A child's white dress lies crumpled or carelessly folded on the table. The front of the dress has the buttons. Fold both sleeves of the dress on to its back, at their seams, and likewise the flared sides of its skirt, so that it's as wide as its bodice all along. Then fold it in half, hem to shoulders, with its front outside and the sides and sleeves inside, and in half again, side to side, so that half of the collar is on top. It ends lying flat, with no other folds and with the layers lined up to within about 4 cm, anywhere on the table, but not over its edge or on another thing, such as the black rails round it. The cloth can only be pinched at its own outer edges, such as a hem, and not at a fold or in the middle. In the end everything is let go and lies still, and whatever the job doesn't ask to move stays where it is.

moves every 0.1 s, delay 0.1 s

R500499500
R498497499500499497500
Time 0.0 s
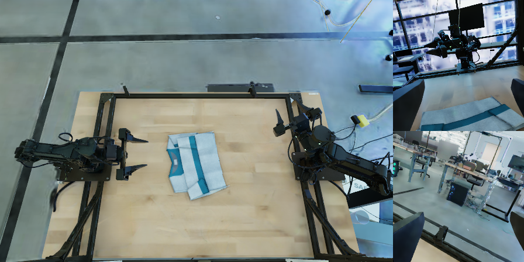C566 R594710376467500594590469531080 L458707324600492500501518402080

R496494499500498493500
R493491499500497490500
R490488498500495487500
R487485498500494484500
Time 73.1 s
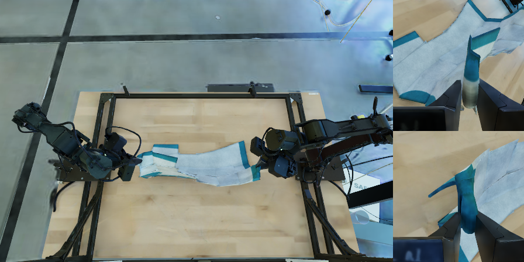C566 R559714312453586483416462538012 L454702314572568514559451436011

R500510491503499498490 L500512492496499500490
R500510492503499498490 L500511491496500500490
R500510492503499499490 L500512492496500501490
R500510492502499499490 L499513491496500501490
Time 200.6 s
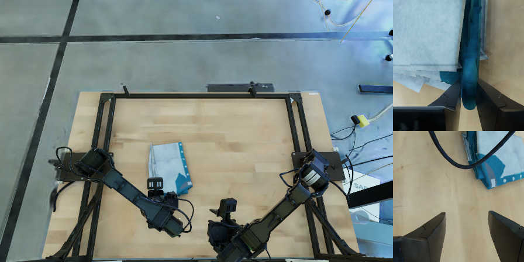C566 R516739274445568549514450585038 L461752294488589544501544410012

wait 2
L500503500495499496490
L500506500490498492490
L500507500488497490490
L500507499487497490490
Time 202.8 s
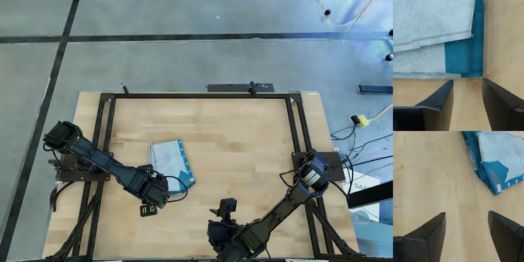C566 R516739274445568549514450585038 L457747299508600505515504401025

L496494508
hold
hold
hold
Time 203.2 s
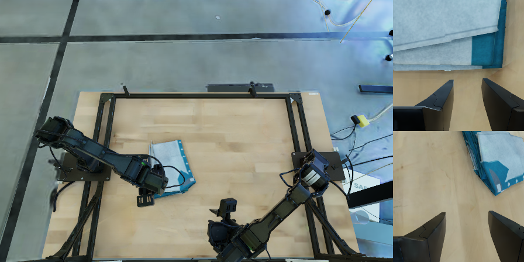C566 R516739274445568549514450585038 L455744303507600503513503401025

hold
hold
hold
L492502513500500498529
L485504526500501495529
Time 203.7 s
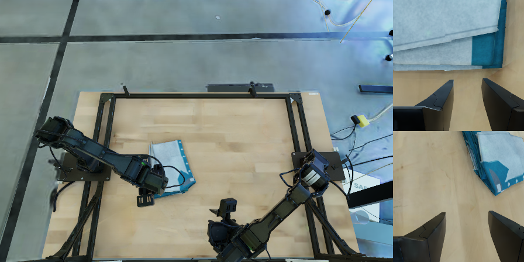C566 R516739274445568549514450585038 L455744304507600503514502401030

L482505531501501495518
L485509530501502495515
L487513530500502495513
L490512525500501497508
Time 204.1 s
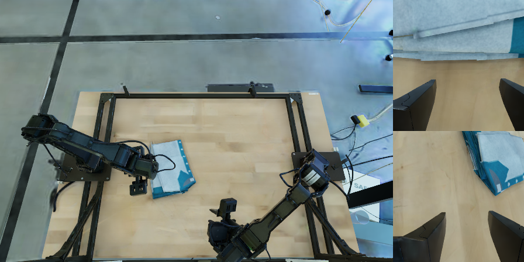C566 R516739274445568549514450585038 L448746316514599503513501401061

L493514522501501498506
L494518522500501498505
L498523519
L503523512
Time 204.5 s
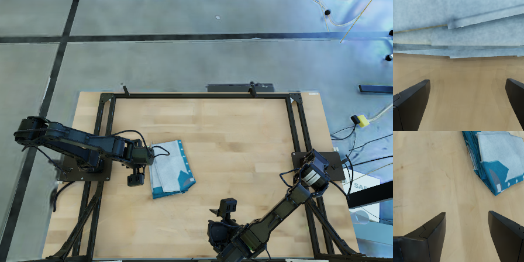C566 R516739274445568549514450585039 L445753325517598503511501401069

L513516505
L521509502500501500500
L528503499500503500500
L532501499500503500500
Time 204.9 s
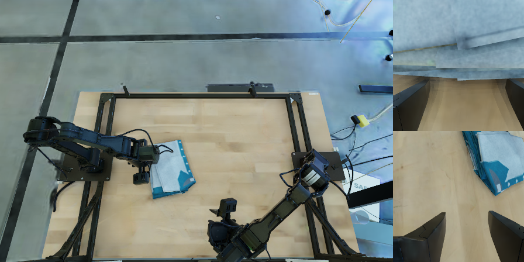C566 R516739274445568549514450585039 L450759327517598502510501401070

L533500498500504500500
L535499497500505499500
L535499497500505500500
L535499497500506500500
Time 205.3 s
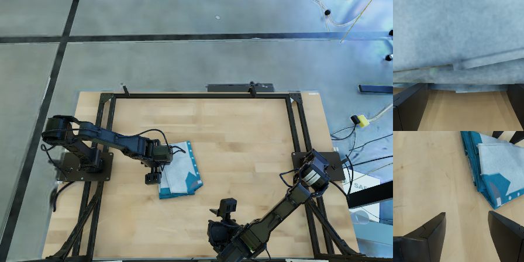C566 R516739274445568549514450585039 L463759326517598501504501400070

L535499497500506500500
L534500496500506500500
L534500496500505500500
L533499496500504500500
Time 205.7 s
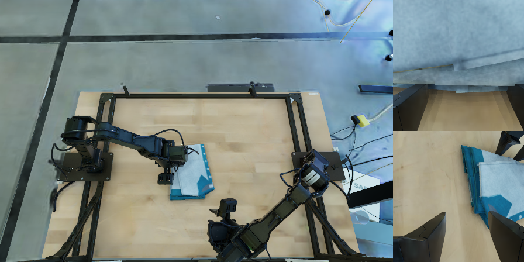C566 R516739274445568549514450585039 L477759325517599500497500400070

L532499496500504500500
L531499496500504500500
L530500497500504500500
L529500497500504500500
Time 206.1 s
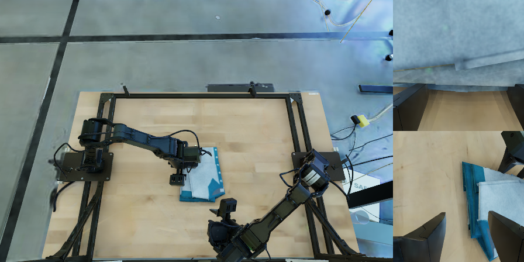C566 R516739274445568549514450585039 L490759324517599499491500400070

L503488499
L477476502
L466475498500500499490
L468479492500500498490
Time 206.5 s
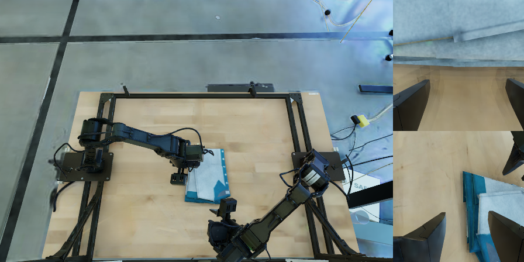C566 R516739274445568549514450585039 L489754324517599498488500401068

L478486493500500498493
L479487493500500498487
L478486493500500498488
L478486493500500499493
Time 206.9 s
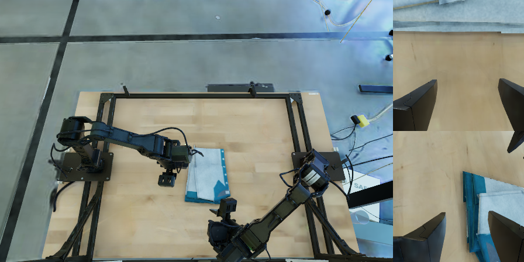C566 R516739274445568549514450585039 L479747320520598497487500401053

L487492496
L490494497500500499489
L489494497500500499489
L489493497500500499493
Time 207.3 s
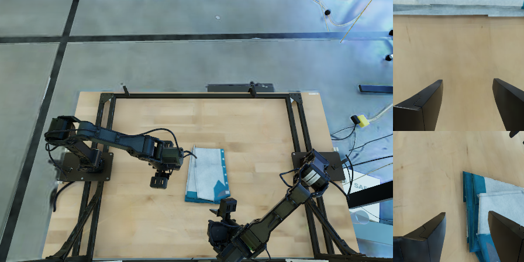C566 R516739274445568549514450585039 L473743318521598497487500401042

L491494497
L493496498
L495496499
L496497499
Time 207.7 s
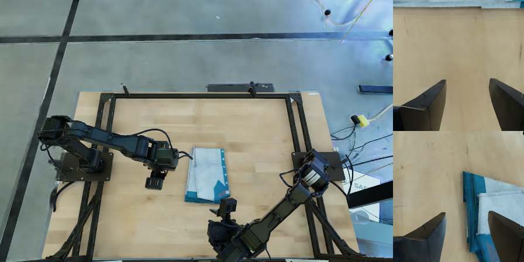C566 R516739274445568549514450585039 L470741317522598497487500401039

L496497499
L496497498
L496498499
L496498500
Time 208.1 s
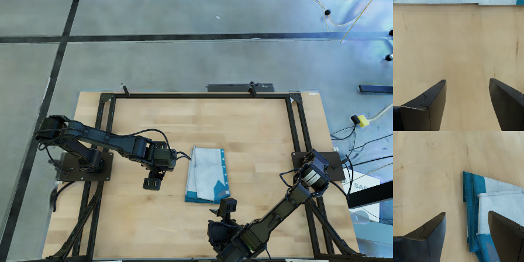C566 R516739274445568549514450585039 L468740316522598497487500401039

L498499500
hold
hold
hold
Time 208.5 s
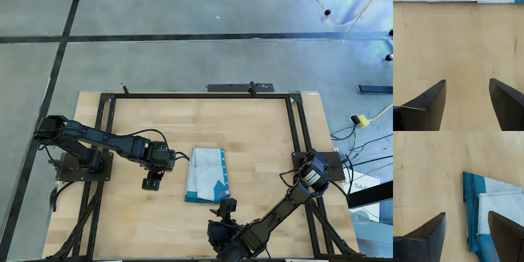C566 R516739274445568549514450585039 L468740316522598497487500401039

hold
L496498500500500499500
L486494500500501498500
L473490500500502497500
L463488500499503497500
L457491501499503497500
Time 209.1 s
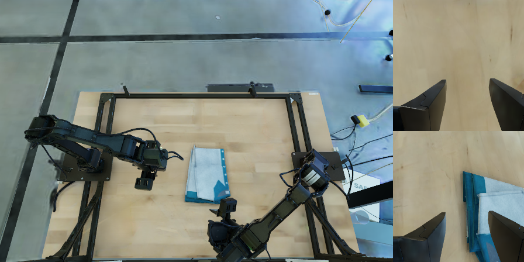C566 R516739274445568549514450585039 L460737316525597497486500401039

L457495501499503496500
L461499502499503496500
L469502502499502497500
L481502501
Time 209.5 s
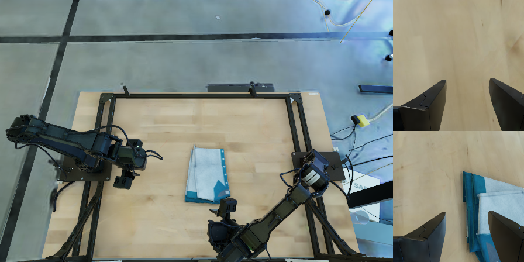C566 R516739274445568549514450585039 L444735316530595495482500402039

L492501500
hold
hold
hold
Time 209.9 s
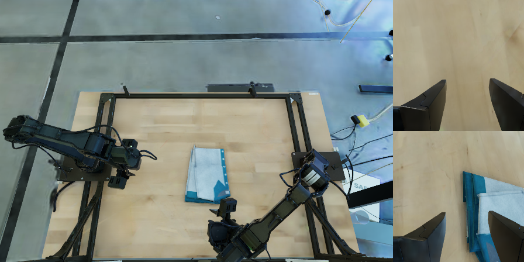C566 R516739274445568549514450585039 L441735316530595494481500402039

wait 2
R499501503499502499500
R495504512495506498500
R489508523489513497500
R485511535483519495500
R483512544479525495500
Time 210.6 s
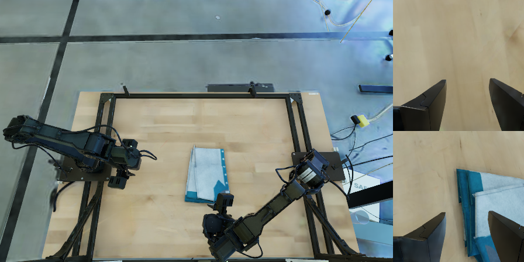C566 R513741280454574548524458588039 L441735316530595494481500402039

R483512551476529495500
R485511557473534495500
R488509560471537495500
R491505559471538496500
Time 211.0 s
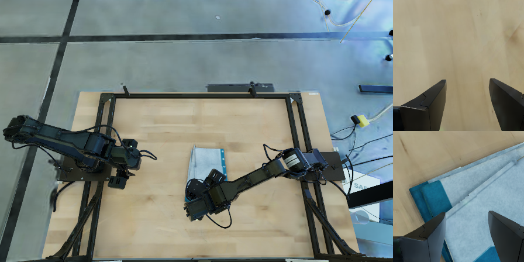C566 R507745302478591534559484579039 L441735316530595494481500402039

R494501558472538496500
R496497555473537497500
R499494551474535498500
R500492545477532499500
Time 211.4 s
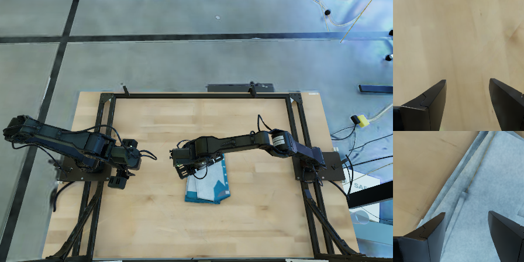C566 R504745325494600505592503539039 L441735316530595494481500402039

R501492537481526499500
R502493528486519500500
R501496516492512500500
R500498506497505500500
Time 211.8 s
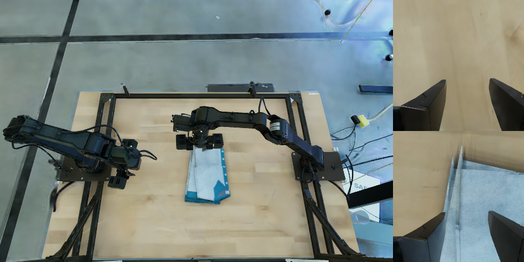C566 R505742339493598484600507504039 L441735316530595494481500402039

hold
hold
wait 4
R499504500
R497507500
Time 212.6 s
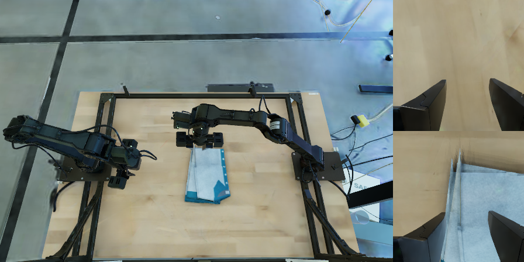C566 R504742339493598483600507501039 L441735316530595494481500402039

R497507500
R497506499500500501500
R497506499
R497505500
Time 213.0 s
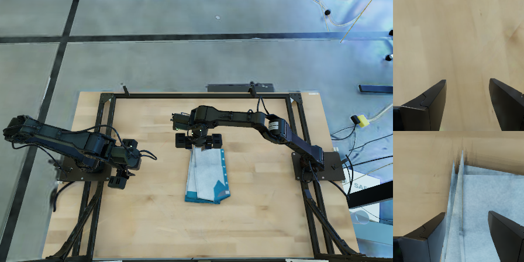C566 R503745339493598483600508501039 L441735316530595494481500402039

R498503500500500501500
R499503500
R499504500
R499503500
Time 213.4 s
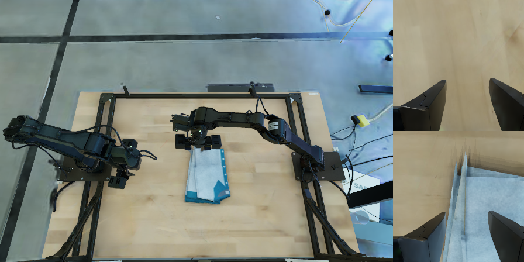C566 R503747339492598483600509502039 L441735316530595494481500402039

R499503500
R500504500500500499500
R500505500
R499504500
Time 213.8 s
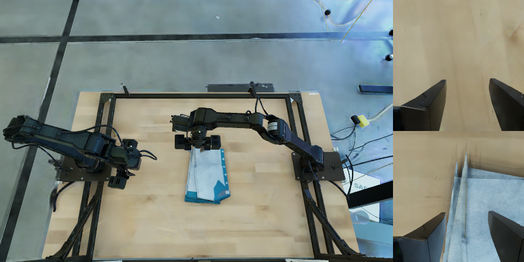C566 R502748339492598482600508502039 L441735316530595494481500402039

R499502500
R499503501
R500504500499500499500
R499504500
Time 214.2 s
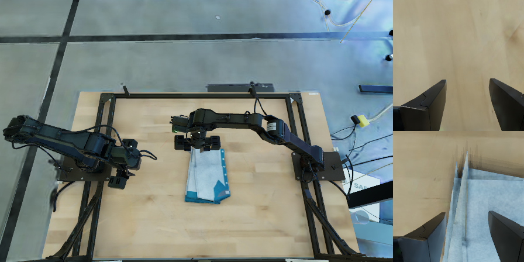C566 R502750339493598482600508502039 L441735316530595494481500402039

R499503500
hold
hold
hold
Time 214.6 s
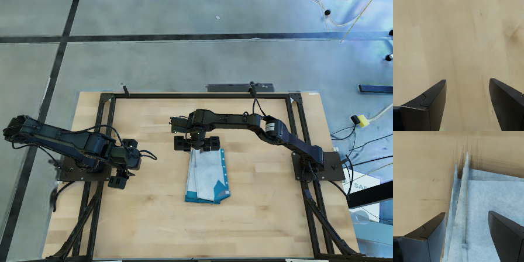C566 R502751338494598482600507502039 L441735316530595494481500402039

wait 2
R500502501
R500504501
R501505500
R500504500
R500504500
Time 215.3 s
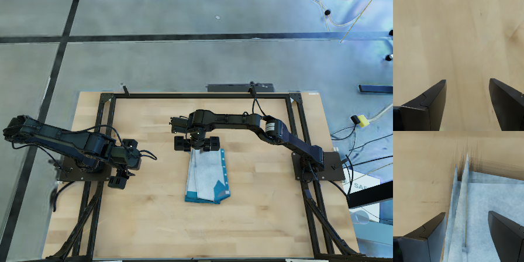C566 R502752339493598482600507502039 L441735316530595494481500402039

R501504499
R501504500
R500504500
R500503500
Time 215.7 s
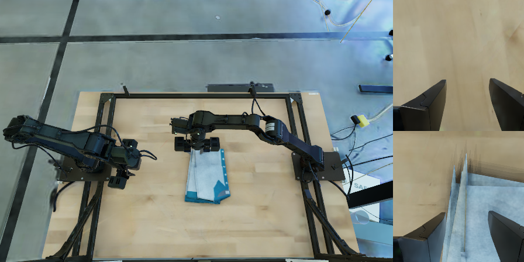C566 R502753339494598482600507502039 L441735316530595494481500402039

R500504500
R500505500
R500502500
R501501499500500499462
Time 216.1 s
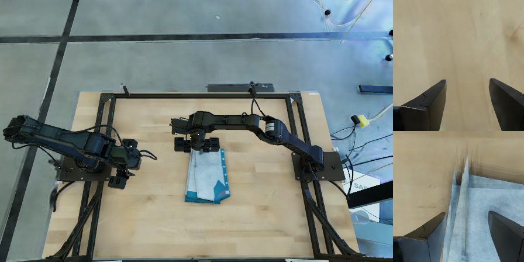C566 R502755339493598482600507502039 L441735316530595494481500402039

R501500500500500499462
R500501500500500500475
R500501500500500500490
R500501500500500500490
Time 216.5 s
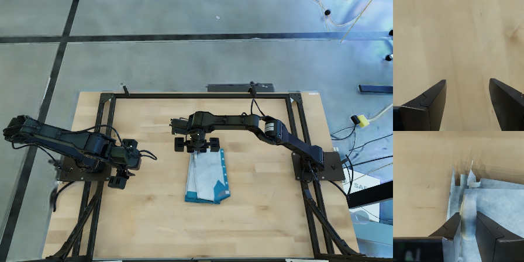C566 R502755339494598482600507502012 L441735316530595494481500402039

R500499500501500500490
hold
hold
hold
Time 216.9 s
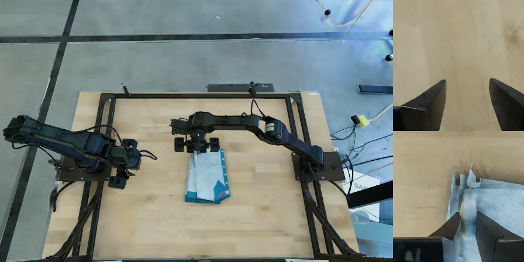C566 R502755339494598482600507502012 L441735316530595494481500402039

hold
R502495500499500500490
R503489500499500501490
R503485500499500502490
R504485500
